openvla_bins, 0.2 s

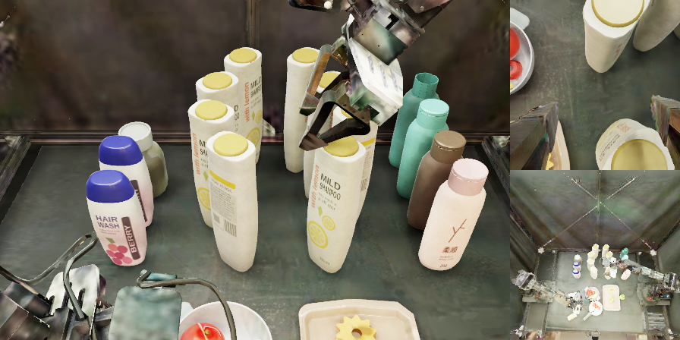R 57 -49 530, -60 57 57, 8 -66 74, 52. L -123 210 456, 36 63 68, -5 -72 69, 52. Camera 577, -1 -75 -66

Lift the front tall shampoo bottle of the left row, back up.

130 126 131 126 129 127 255 128 128 128 128 128 128 255
